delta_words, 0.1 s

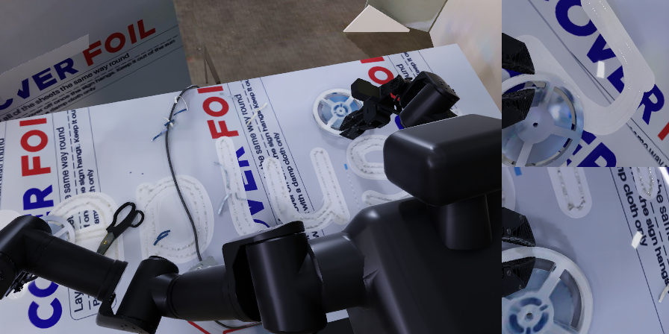R 290 989 599, -47 88 5, 9 -1 100, 14. L -589 944 174, -42 88 21, 47 1 88, 20. Camera 1009, 0 90 43, 100 0 0

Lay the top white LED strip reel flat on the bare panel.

R right 0 close 14 L left 9 down 14 near 2 tipaway 1 ccw 2 close 1
